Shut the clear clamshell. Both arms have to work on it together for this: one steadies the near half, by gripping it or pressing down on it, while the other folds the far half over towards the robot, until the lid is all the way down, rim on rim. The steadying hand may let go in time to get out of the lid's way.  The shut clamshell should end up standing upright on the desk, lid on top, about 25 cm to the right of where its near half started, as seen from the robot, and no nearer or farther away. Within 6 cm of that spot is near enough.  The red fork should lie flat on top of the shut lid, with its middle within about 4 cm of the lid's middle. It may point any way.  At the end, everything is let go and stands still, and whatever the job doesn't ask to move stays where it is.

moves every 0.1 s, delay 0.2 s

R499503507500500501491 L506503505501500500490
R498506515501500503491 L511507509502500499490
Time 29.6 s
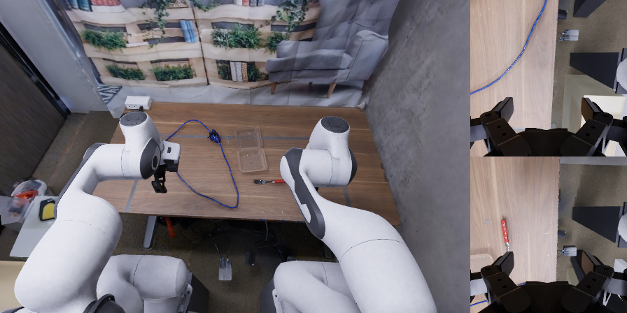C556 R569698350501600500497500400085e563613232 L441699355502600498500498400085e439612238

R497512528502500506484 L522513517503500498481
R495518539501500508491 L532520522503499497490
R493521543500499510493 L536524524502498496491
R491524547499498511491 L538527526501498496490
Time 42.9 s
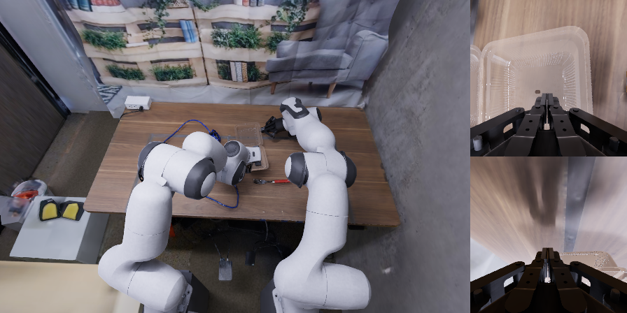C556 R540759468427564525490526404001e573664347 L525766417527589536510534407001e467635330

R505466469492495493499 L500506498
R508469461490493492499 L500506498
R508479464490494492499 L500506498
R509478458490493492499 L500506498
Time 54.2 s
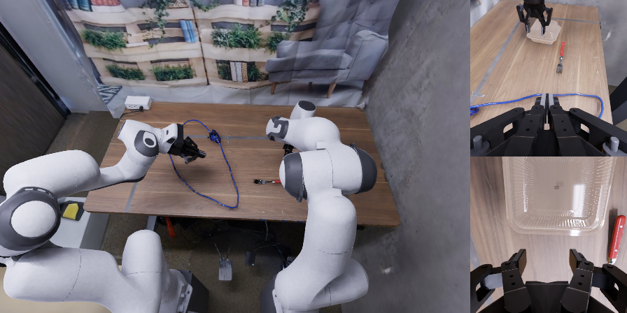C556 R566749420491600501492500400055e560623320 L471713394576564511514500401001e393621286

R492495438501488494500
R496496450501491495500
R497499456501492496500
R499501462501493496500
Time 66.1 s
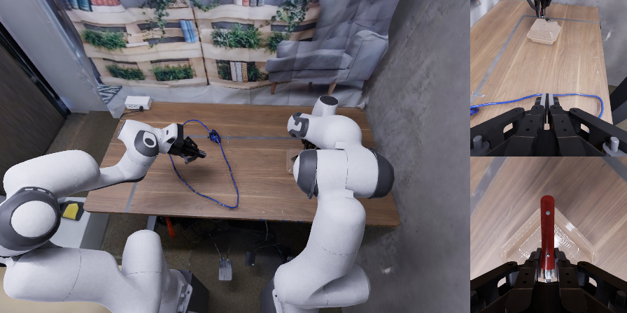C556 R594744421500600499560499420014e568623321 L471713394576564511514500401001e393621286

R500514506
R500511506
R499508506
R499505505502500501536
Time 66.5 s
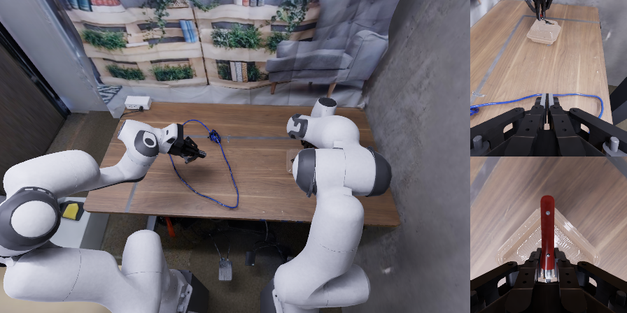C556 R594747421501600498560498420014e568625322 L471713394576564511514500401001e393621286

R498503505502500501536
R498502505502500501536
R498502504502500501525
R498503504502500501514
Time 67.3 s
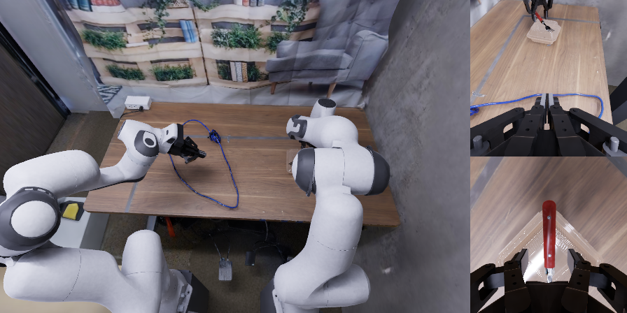C556 R595749422501600499561499420050e568626323 L471713394576564511514500401001e393621286

R498500500
hold
hold
hold
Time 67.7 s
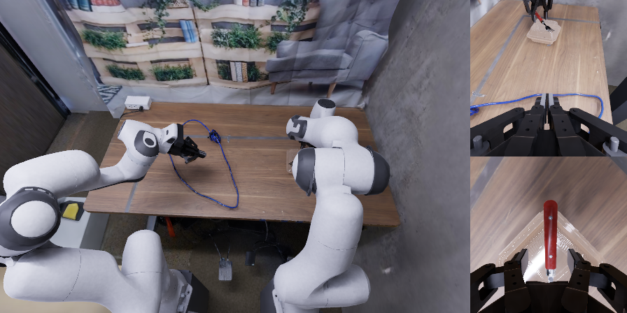C556 R595750422501600500561499420050e569626324 L471713394576564511514500401001e393621286

R498494500
R499489500
R499475498
R499462496
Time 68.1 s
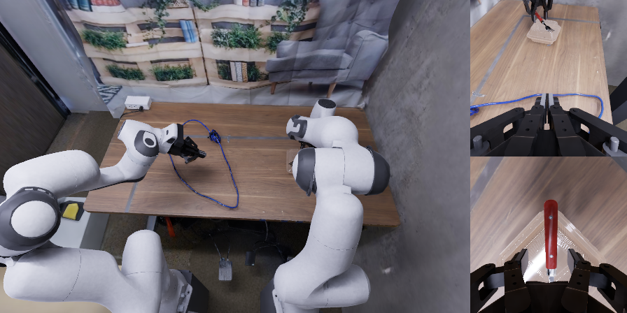C556 R594749422501600500560500420050e569626323 L471713394576564511514500401001e393621286

R499444491
R499431486
R501434484
R503442483
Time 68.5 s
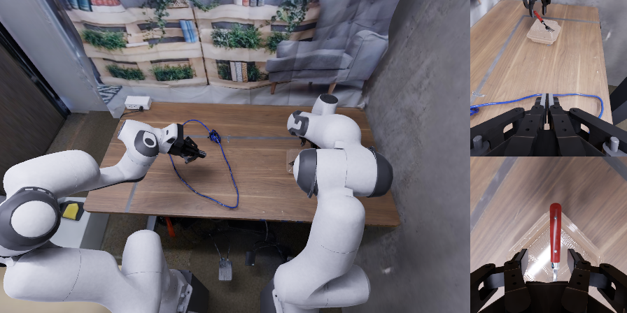C556 R594744424500600501560501420050e569624322 L471713394576564511514500401001e393621286

R506463484497499498500
R507482486496499497500
R508494487496499496500
R508499489496499496500
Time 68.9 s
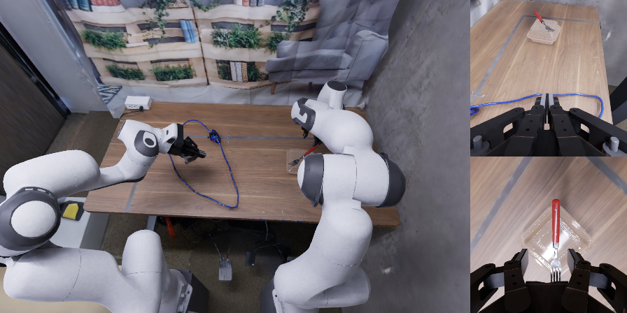C556 R592725423497600503560504420050e569618313 L471713394576564511514500401001e393621286

R508499490497499496500
R508499490497499496500
R507499491497500496500
R504498493498501497500
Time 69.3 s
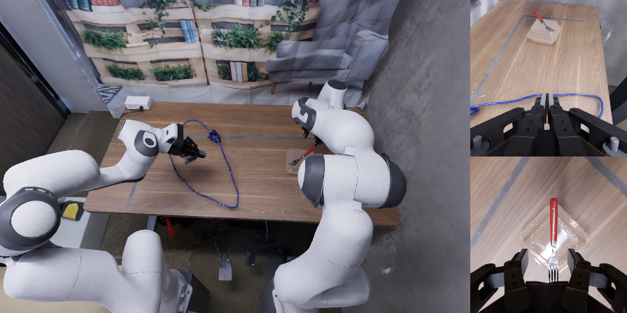C556 R593725422497600502561503421050e569617312 L471713394576564511514500401001e393621286

R501498496
R498497498
R497497498
R497497498
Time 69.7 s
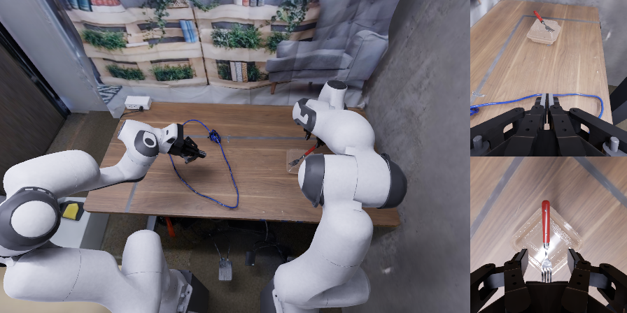C556 R595725420500600499561499421050e569617312 L471713394576564511514500401001e393621286

R498498498
R500499498
hold
hold
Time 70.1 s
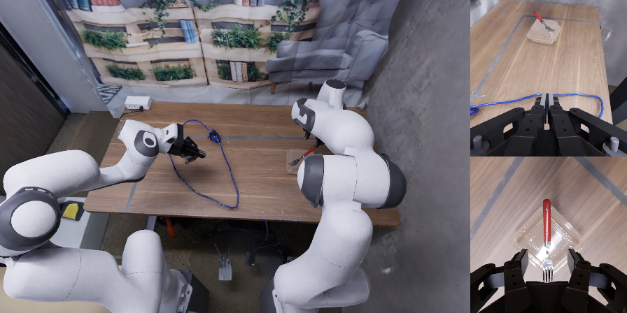C556 R594724420500600499560499420050e569617312 L471713394576564511514500401001e393621286

hold
hold
hold
hold
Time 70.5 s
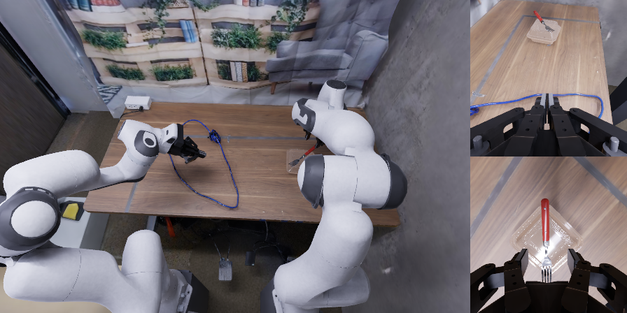C556 R594724419500600499560499420050e569617312 L471713394576564511514500401001e393621286

hold
hold
hold
hold
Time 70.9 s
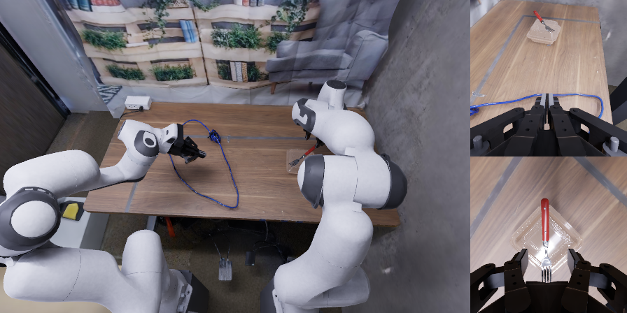C556 R594724419500600499560499420050e569617312 L471713394576564511514500401001e393621286

hold
hold
hold
hold
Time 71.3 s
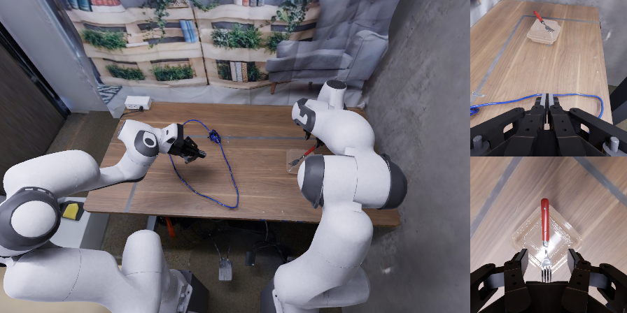C556 R594724419500600499560499420050e569617312 L471713394576564511514500401001e393621286

hold
hold
hold
hold
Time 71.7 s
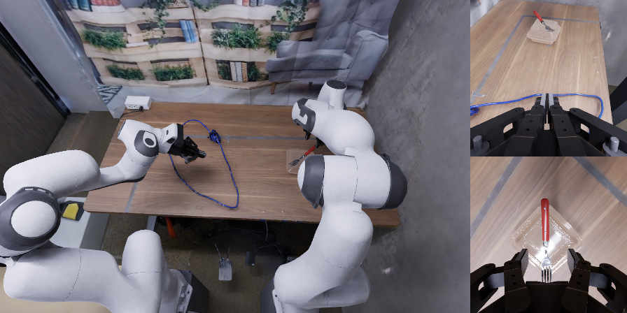C556 R594724419500600499560499420050e569617312 L471713394576564511514500401001e393621286

done
